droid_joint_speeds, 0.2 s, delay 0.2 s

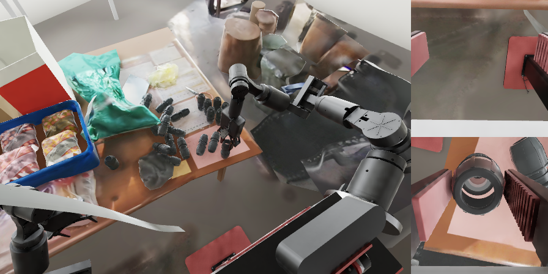R joints -44 66 72 -100 55 120 -43, 417 -181 126, 0 2 -100, 97 22 1, 45. L joints 51 73 -97 -114 -47 143 -49, 364 469 168, -1 -1 -100, 1 -100 1, 86. Camera 27 175 1036, 44 -27 -85, -50 -87 2

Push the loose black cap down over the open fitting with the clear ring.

[0.02, 0.02, -0.01, 0.03, -0.02, -0.02, -0.01, 0.62, 0.00, 0.00, 0.00, 0.00, 0.00, 0.00, 0.00, 0.00]
